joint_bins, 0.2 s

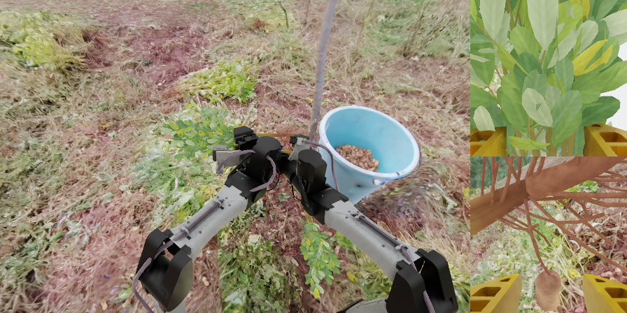R joints 19 83 65 9 6 27, 442 -67 329, 94 31 -16, 21 -87 -44, 44. L joints -44 98 90 -1 -61 -97, 448 64 385, 92 38 -7, 8 -1 100, 46. Camera -106 78 876, 69 -1 -72, -2 -100 0

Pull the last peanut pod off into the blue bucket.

127 129 128 128 128 128 118 128 128 128 128 128 128 31
